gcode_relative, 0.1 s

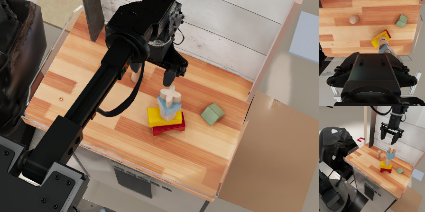R 287 -24 191, -10 2 -99, -3 -100 -2, 47. Camera 9 -152 867, 32 13 -94, 39 -92 0

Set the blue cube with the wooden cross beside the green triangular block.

G91 G1 X-1.9 Y-3.4 Z1.3 A-0.4 B-0.7 C-3.6 S45.9
